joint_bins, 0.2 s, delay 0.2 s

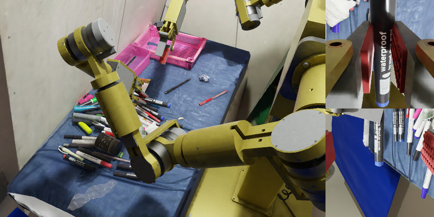R joints -45 94 -133 96 63 -78 -121, 450 59 270, -4 84 -54, 11 -53 -84, 65. L joints -138 -90 110 -92 -61 122 -58, 454 189 200, -17 -53 -83, 9 -85 52, 13. Camera 119 747 865, 29 -61 -74, -91 -43 0

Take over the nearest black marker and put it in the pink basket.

128 128 128 128 128 128 128 208 128 119 121 131 127 113 127 21
